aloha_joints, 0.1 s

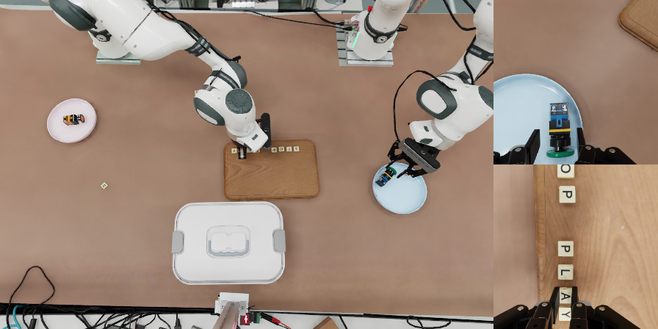R joints 35 48 19 -86 -19 132 -33, 460 16 42, 0 0 -100, 100 4 0, 17. L joints 52 24 -45 -140 -24 170 80, 544 540 76, 29 -30 -91, -72 -70 0, 45. Camera 845 54 1082, -30 -2 -95, -2 100 -1
[0.910, 0.419, -0.788, -2.449, -0.421, 2.975, 1.392, 0.51, 0.605, 0.840, 0.324, -1.504, -0.335, 2.298, -0.574, 0.19]

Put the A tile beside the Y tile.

[0.865, 0.469, -0.746, -2.432, -0.404, 3.013, 1.381, 0.51, 0.606, 0.847, 0.320, -1.511, -0.340, 2.311, -0.571, 0.00]
